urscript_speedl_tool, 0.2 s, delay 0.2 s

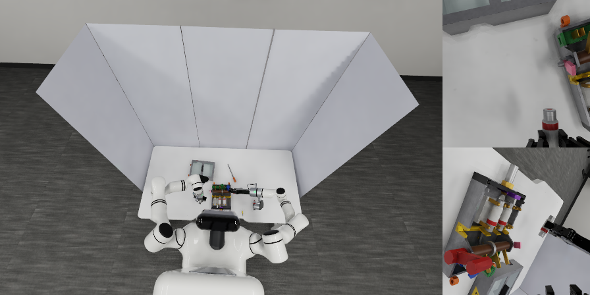R 85 1302 417, -90 39 21, -44 -77 -45, 26. L -126 1401 380, 0 100 -1, 96 0 -29, 19. Camera 1504, 1 87 50, 100 -1 0

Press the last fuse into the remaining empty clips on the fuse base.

speedl(in_tool([0.000, 0.000, 0.000, 0.00, 0.00, 0.00]), a=5) # right
rq_move(154) # right
speedl(in_tool([-0.018, 0.085, -0.035, 0.03, 0.01, -0.36]), a=5) # left
rq_move(224) # left
